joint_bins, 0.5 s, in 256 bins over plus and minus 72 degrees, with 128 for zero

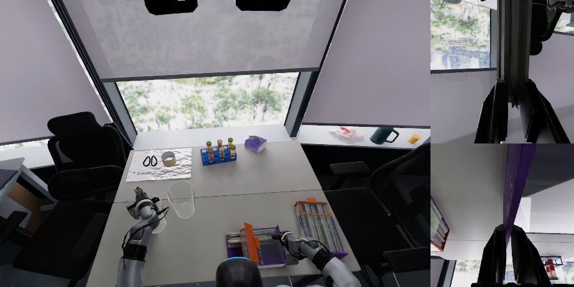R joints -47 -101 47 -25 -54 -38 33, 256 -234 81, 46 2 -89, -3 100 1, 5. L joints -142 96 -117 7 53 -26 -46, 373 354 309, 80 47 -37, -51 86 -1, 8. Camera -48 46 1020, 69 -1 -72, -4 -100 -3

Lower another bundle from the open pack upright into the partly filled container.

128 128 128 128 128 128 128 0 145 135 119 115 132 155 138 0
